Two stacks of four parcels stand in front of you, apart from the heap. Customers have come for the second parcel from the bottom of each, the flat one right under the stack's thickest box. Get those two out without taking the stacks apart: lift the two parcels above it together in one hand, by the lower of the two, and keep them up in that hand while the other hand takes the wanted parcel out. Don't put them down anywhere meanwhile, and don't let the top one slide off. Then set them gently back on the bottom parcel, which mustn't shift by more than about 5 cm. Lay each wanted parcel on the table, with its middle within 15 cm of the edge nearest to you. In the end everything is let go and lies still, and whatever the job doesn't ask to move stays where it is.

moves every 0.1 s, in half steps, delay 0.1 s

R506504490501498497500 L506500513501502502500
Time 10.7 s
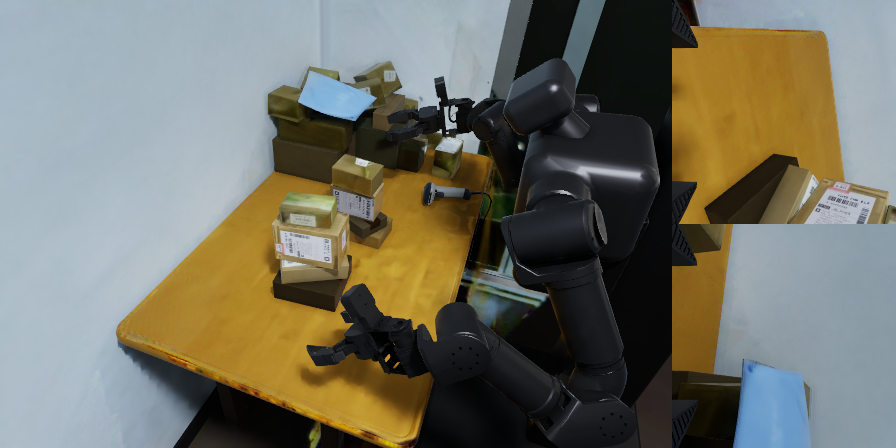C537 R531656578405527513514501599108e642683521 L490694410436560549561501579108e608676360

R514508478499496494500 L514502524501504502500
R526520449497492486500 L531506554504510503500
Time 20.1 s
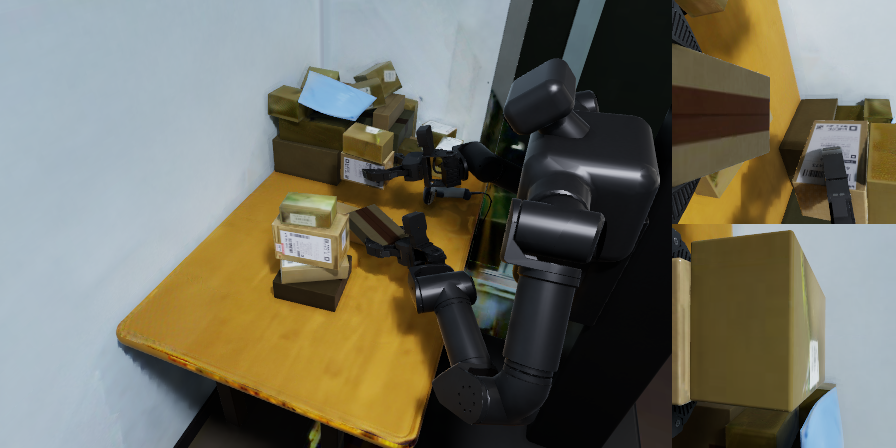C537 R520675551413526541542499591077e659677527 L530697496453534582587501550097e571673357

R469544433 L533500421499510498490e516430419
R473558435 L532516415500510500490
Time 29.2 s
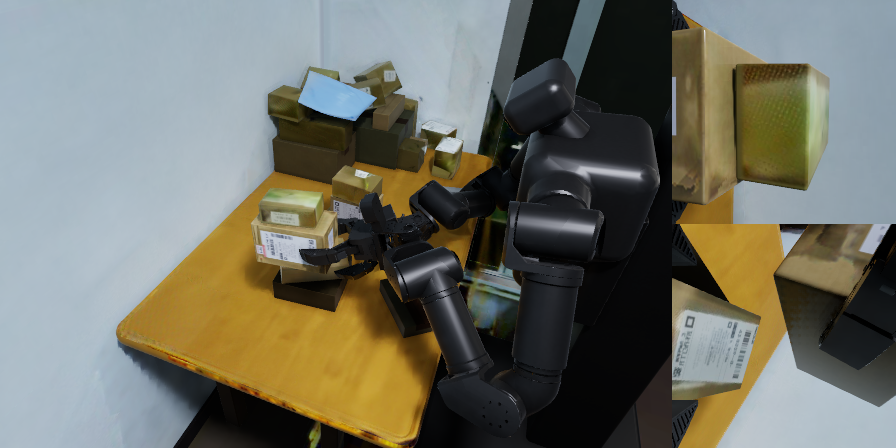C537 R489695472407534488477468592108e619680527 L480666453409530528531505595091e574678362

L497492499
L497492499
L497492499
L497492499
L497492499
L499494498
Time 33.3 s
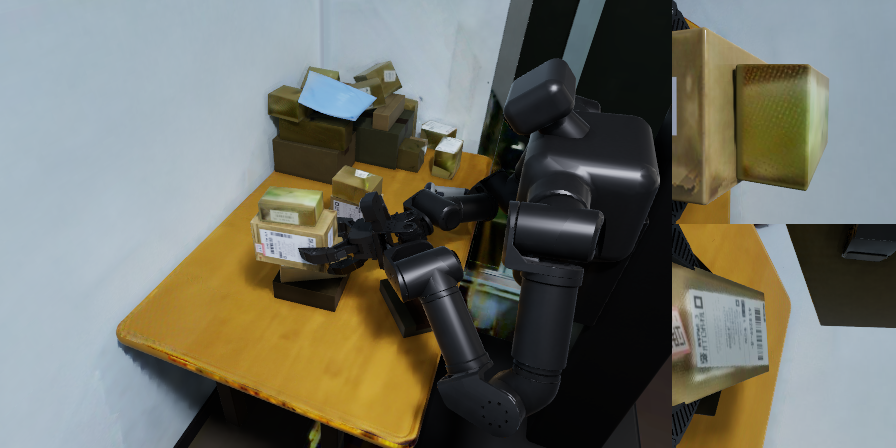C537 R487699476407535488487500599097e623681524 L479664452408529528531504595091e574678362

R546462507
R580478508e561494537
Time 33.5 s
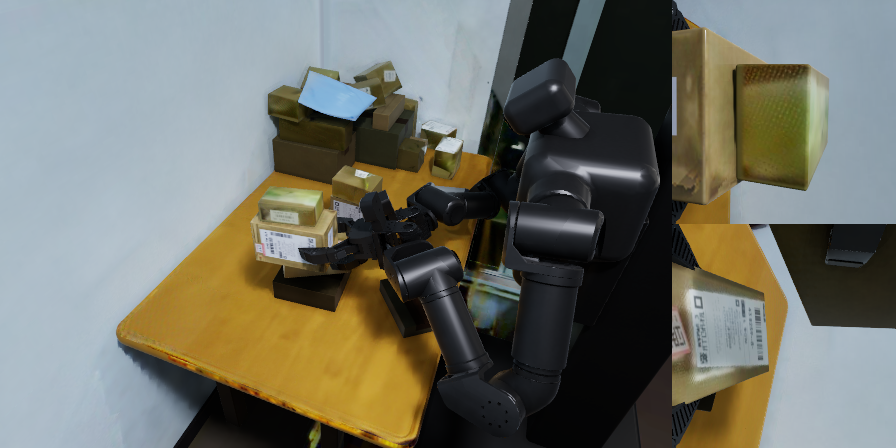C537 R490696477407534488487500599097e625681526 L479664452408529528531504595091e574678362

R605490510500498500490e587490544
R623502506
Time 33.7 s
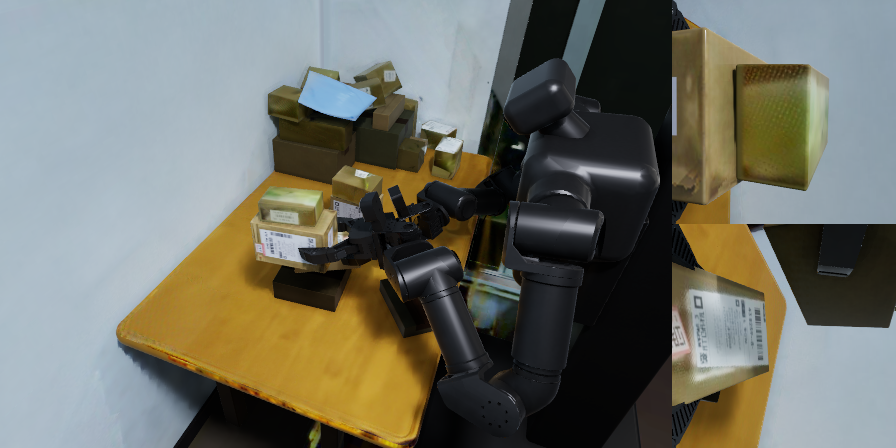C537 R499693478407534488487500599097e631680530 L479664452408529528531504595091e574678362

R626500507
R629500508499496498490 L502506508
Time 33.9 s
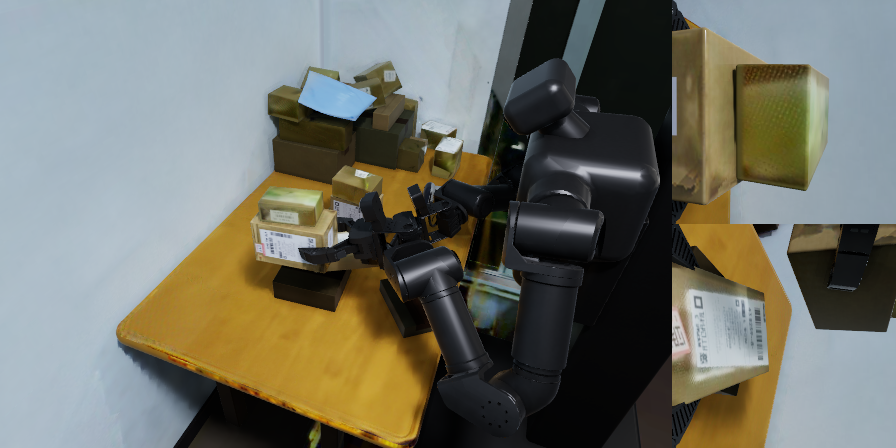C537 R508693479407534488487500599097e639679533 L479664452408529528531504595091e574678362

R629502508 L505510515
R625502510e605438542 L512524534502500499490
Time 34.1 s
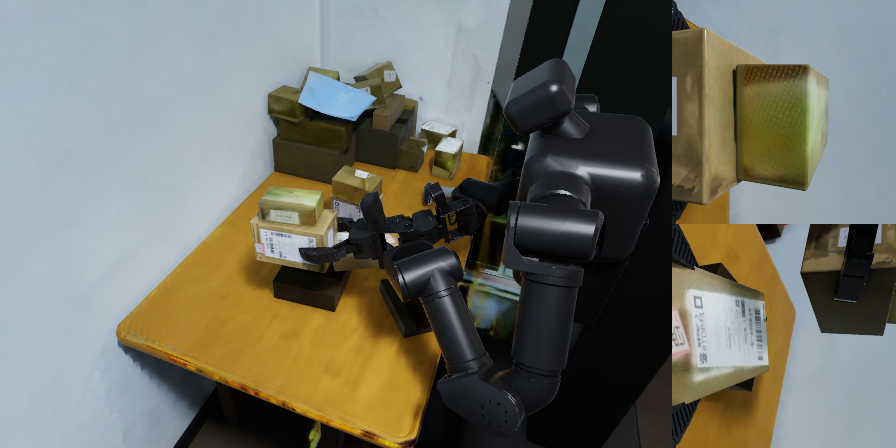C537 R524693480407534487486500599097e653674539 L479665453408528528530505595091e574678363

R623504504e597430539 L516530550504500498490
R597508508499496498490 L524546566504502496490
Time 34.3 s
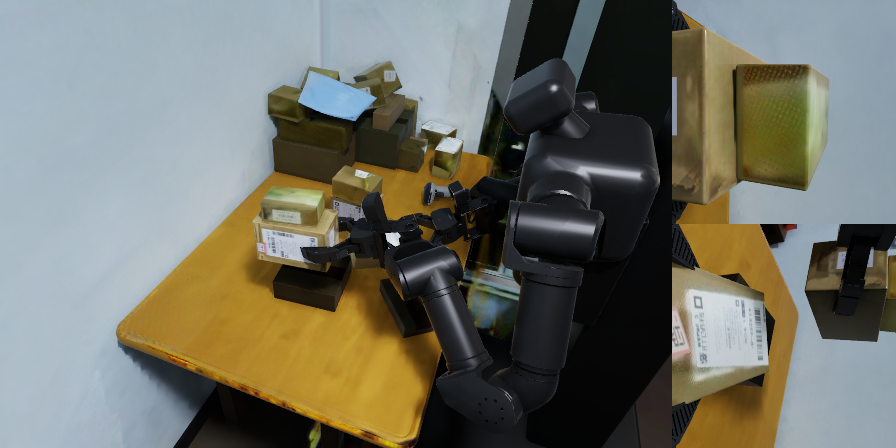C537 R536692481407534486485499599097e662667544 L480667456408528527530504595091e574679365

R574510510 L525550573
R566518534501490497490 L525564568
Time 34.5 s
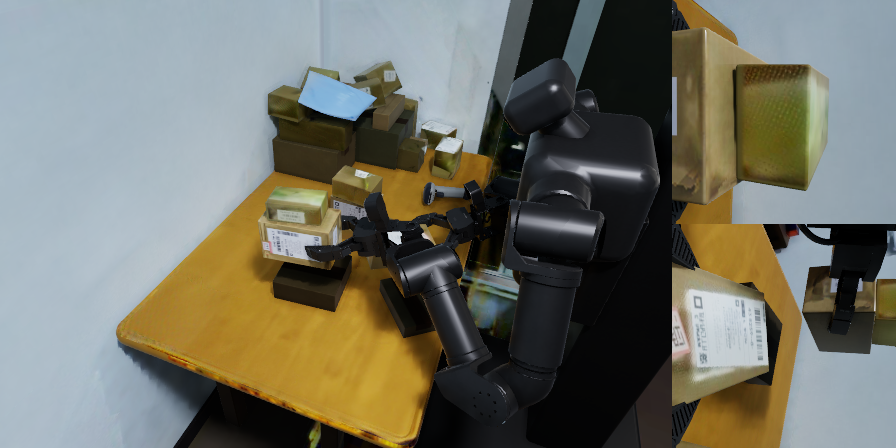C537 R545693482407534485484500599097e669660549 L482671463408528528529502596091e575681369

R567526554499486498490 L524572562503502496490
R575540575504482498490 L518578545
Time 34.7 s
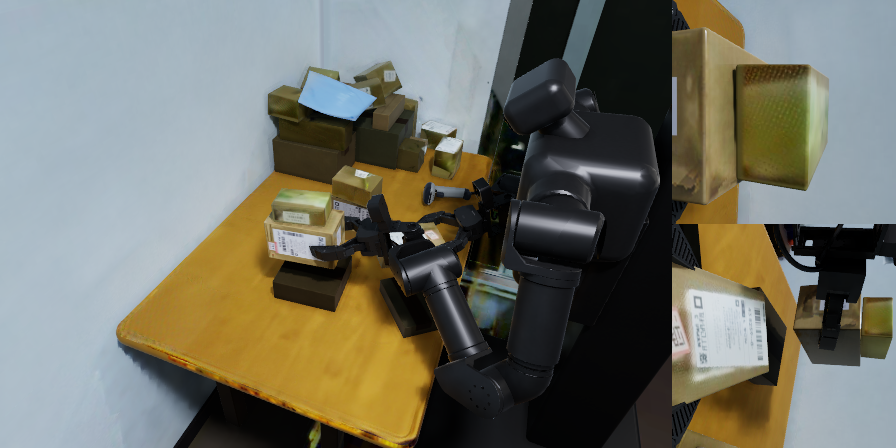C537 R552694486408533481480501598097e671651556 L484677469408528528529502596091e577683373

R585546581504480498490 L513580531
R582552580505480497490 L509566513
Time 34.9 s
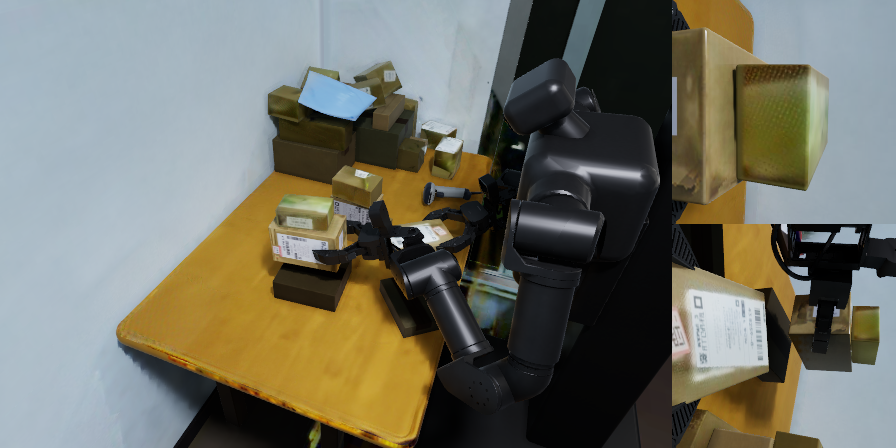C537 R559697493409533475473501596097e670639565 L485684473408528528530500595091e578684374

R577554574504480496490 L508552507
R552556550503488496490 L502536504
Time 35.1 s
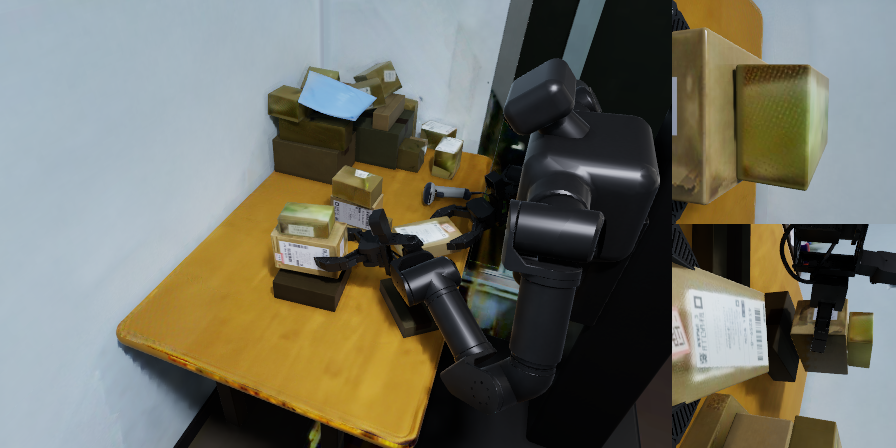C537 R566701499411533470468500595097e667631570 L486689474409529528530501595091e579684374

R529562532501494497490 L502530504e518504505
R512548512 L504518504e516504505
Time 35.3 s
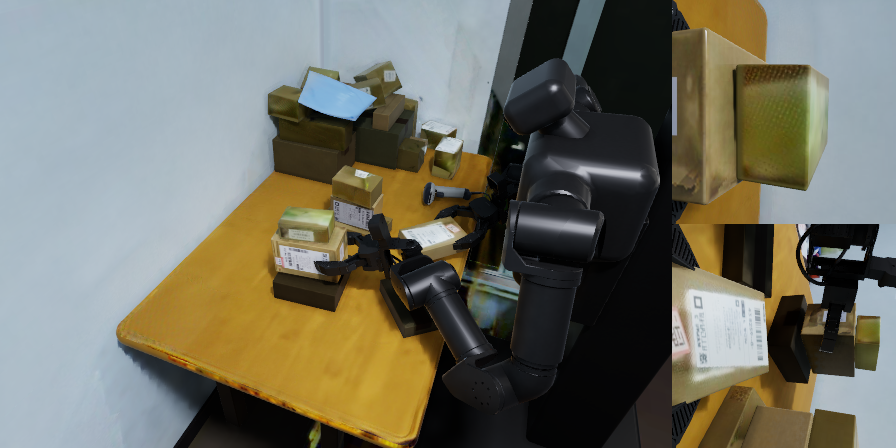C537 R572708505413535465462500593097e666628571 L486693474409529529530501595091e581684374

R502536508e528532475 L503514501
R495520503e522524480 L501510502
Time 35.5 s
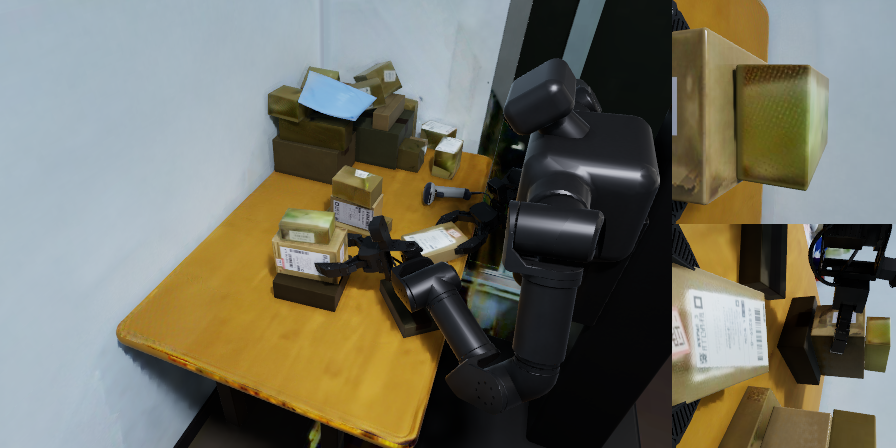C537 R574712506414535464462500592097e667630570 L486695474409529529530501595091e582684375

R497516504 L501508502
R496508502 L503508501
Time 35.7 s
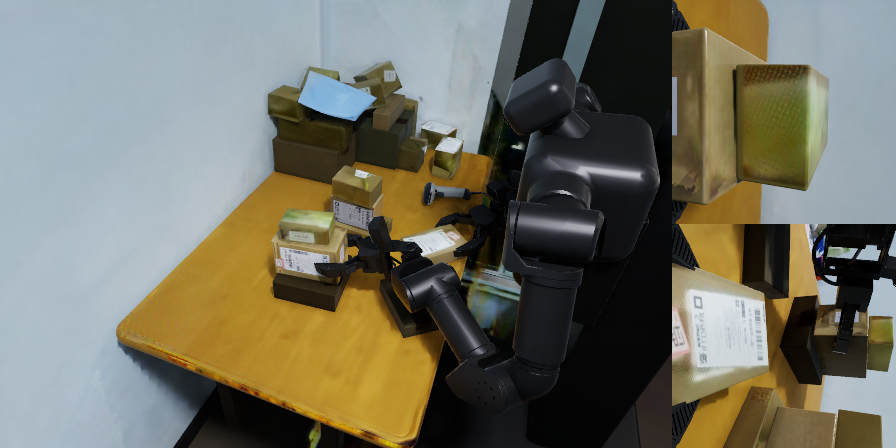C537 R573715506413535464462501592097e670633567 L486695474408528529530500595091e582684375

R496500502 L504506503
R496498502 L504506503
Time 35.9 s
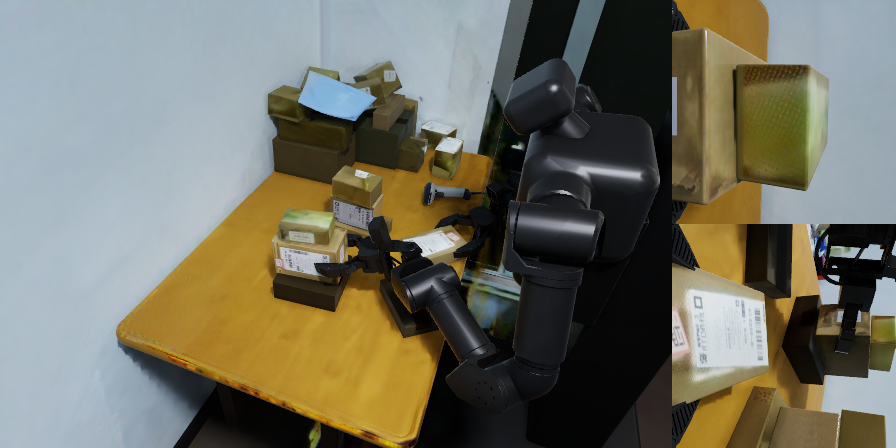C537 R573715506413535464462501592097e670634567 L486695474408528529530500595091e582684375

L503508501
L503508501
L504506503
L504506503
L504508503
L504506503
L503506501
L503506501
L504506503
L504506503
L504506503
L504506503
L504506503
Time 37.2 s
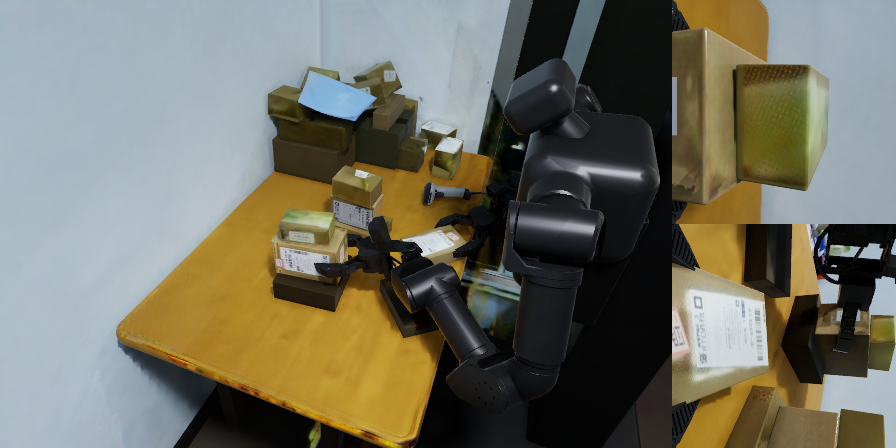C537 R573715506413535464462500593097e670634567 L486695474408529529530500595091e582684375

L501506502
L501506502
L501506502
L503506501
L503506501
L501504502
L501504502
L503504501
L503504501
R500500500500500500514 L503504501500502500518
R500498500500500500512 L504504500500502500518
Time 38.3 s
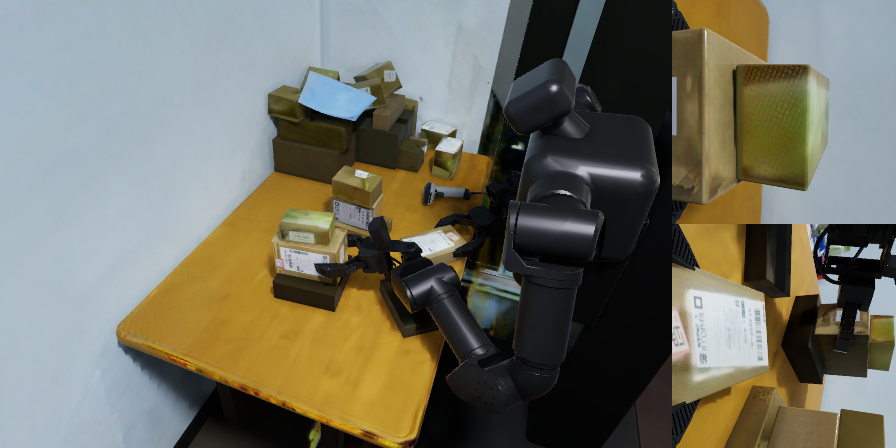C537 R573715506413535464462500593097e670634567 L486695474408529528530500595091e582684375

R497492499499500503510 L511500499500500500515
R497488499500500504505 L518494496500500500507
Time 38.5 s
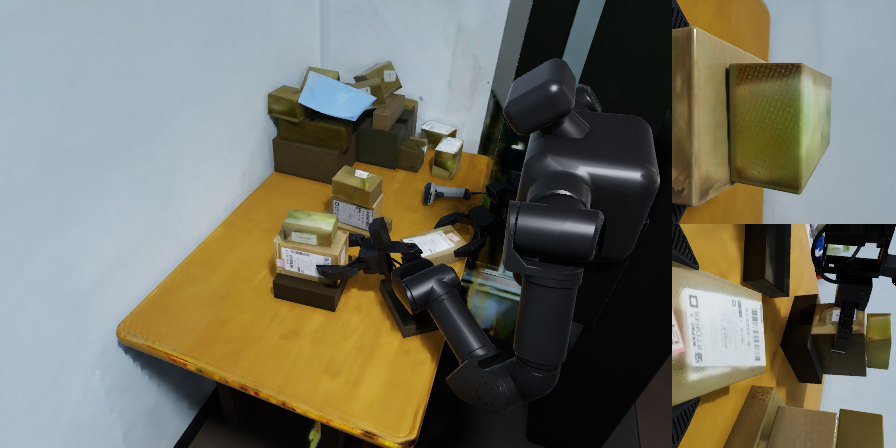C537 R573715506413534464462500593105e670634567 L487696474409529529530500595104e582684374

R495470498498500510500 L539488489
R491458495495500513500 L557482481
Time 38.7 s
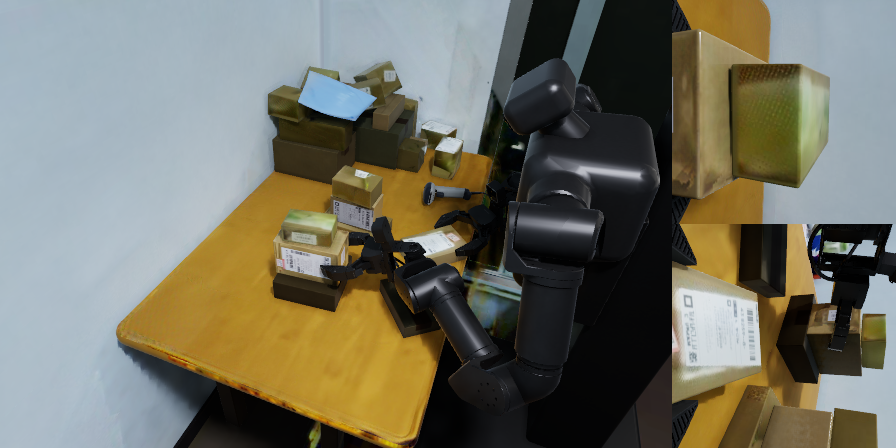C537 R572712506412532464462500593108e670634567 L489695473409529529530500595108e584684373

R489444492493498517500 L580478476
R488432493490500521500 L593472472
